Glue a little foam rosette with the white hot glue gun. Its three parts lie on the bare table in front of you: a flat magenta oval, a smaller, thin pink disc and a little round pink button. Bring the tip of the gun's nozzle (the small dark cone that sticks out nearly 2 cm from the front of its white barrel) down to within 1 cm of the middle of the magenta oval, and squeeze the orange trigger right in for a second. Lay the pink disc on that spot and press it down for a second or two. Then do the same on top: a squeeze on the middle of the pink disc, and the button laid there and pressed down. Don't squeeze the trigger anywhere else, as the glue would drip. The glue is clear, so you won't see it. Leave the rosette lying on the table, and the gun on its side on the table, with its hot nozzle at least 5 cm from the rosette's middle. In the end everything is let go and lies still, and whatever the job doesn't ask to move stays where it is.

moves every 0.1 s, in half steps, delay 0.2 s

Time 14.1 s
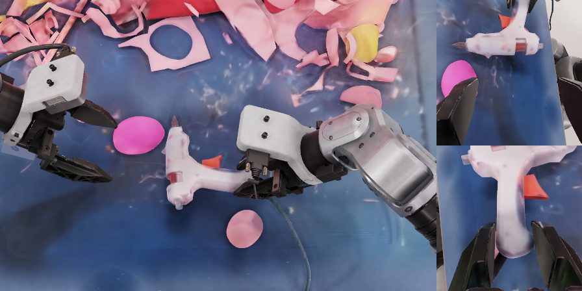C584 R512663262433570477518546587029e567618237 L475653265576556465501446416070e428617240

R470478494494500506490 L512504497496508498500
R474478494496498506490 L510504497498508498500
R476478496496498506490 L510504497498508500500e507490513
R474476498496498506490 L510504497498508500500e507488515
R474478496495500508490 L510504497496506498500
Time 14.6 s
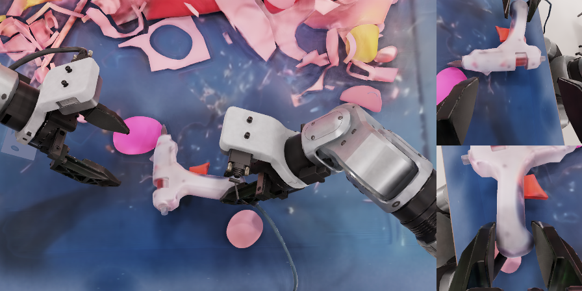C584 R508662260433569473520552583029e564619239 L478654264574553459494444417070e430618242

R478478497496500506490 L508506495496504498500
R480478499497500508490 L510502497
R478476501497498508490 L510500499498506498500
R478476501499498508490 L510500499498506498500
R480478501497498508490 L508502499e507488513
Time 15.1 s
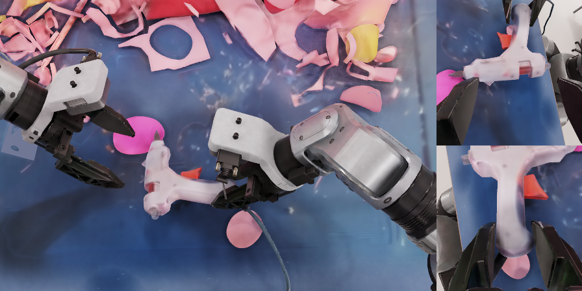C584 R506662258434569470521555581029e562620241 L479654263573552456491443419070e431616244

R482478501497500508490 L506502498498504500500e505486510
R480476503499500508490 L508502497
R480476503499500508490 L508506497496504500500
R480476503499498508490 L508502499
R478476501497498508490 L508502499498506498500
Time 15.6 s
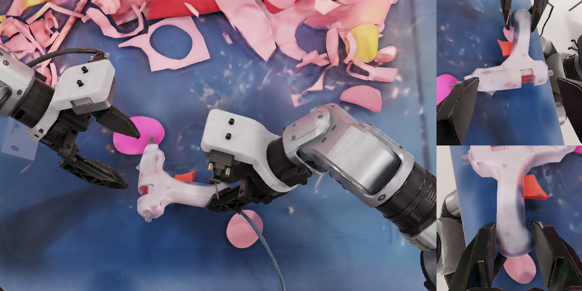C584 R504662258434568468522557579029e561620242 L480655263572551453489442420070e432615245

R480478501497500508490 L506500498
R482478501497500508490 L506502500
R482476503499500508490 L506502500500504500500e505488510
R484478503499498508490 L506500500e505488510
R486478505501498508490 L506500500
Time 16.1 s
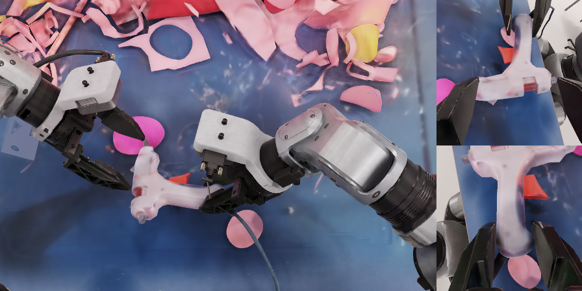C584 R502661257434568467522559577029e560620243 L481655262572549451486441421070e433616246

R488478505501498508490 L502504498
R488480503501498508490
R488480503501498508490e496506500
R490482501501498508490
R494490504
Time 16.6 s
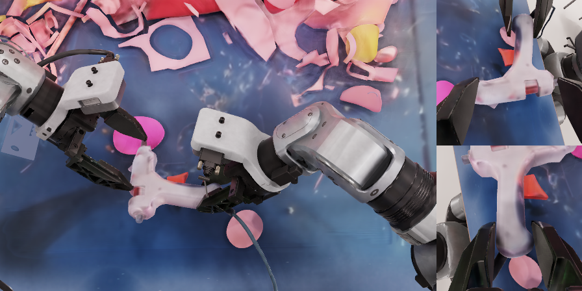C584 R501660257434567466521560577029e559620243 L481655262571549450485441421070e433614247

R502498504
hold
hold
hold
hold
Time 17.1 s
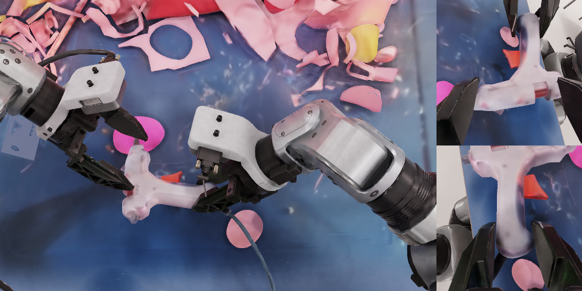C584 R500658257432565466519560578029e559621243 L482655262571549450485441421070e434614247

hold
hold
R500506500 L508504495500502500500
R502510500 L519510489500504500500
R504514500 L525512486500506498500
R504514500 L523514484
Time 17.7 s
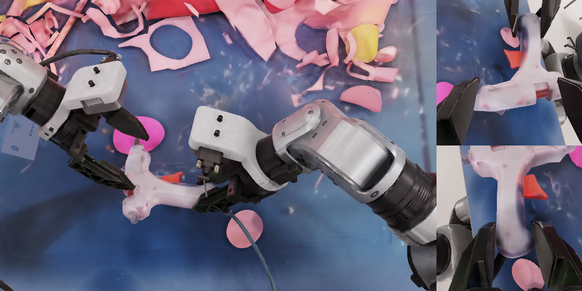C584 R501658257432565466519560578029e559621243 L482655262571549450485441421070e434615247

R504512500 L519514483
R502510500 L519512483498502500500
R502510498 L519512485
R502508500 L517512485
R500508500 L513510487
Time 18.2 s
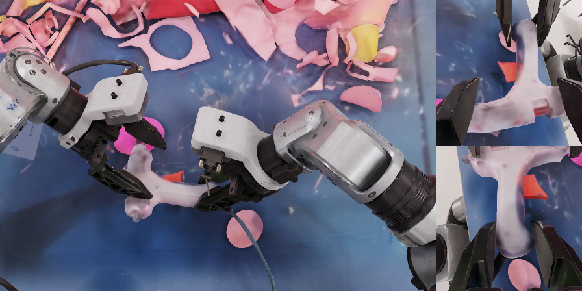C584 R501660258432565466519560578029e559622242 L487658260570549448482442421070e435616248

R500506498 L513508487498502500500e504496504
R500506498 L511508489e504494504
R500504498 L511508489
R500504498 L509508489
L509506491
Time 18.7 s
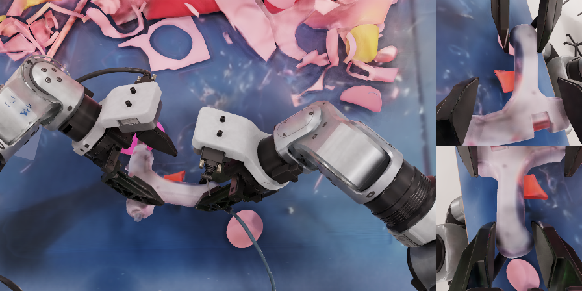C584 R501661258432565467519560578029e559622242 L490660258570549448482441421070e436616248

L509504489
L509506491
L507506490
L507506490
L507506490
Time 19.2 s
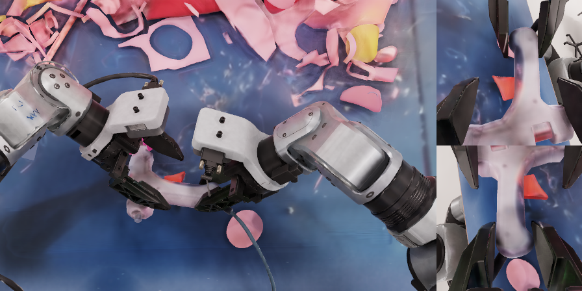C584 R501662257432565466519560578029e559622242 L492661257570549448482442421070e436617248

L507504488
L507506490
L507506490
L507506490
L505506490
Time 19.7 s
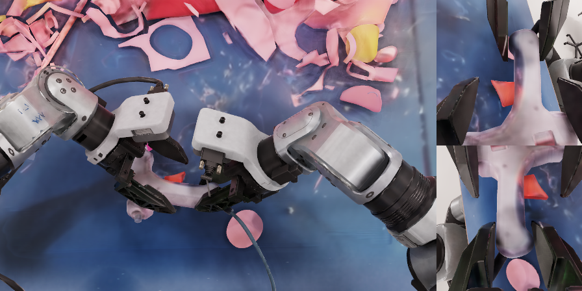C584 R501662257432565466519560578029e559622242 L493662256570549448482442421070e437618248

L505506490
L505504492
L502502494
L500502494
L500502494
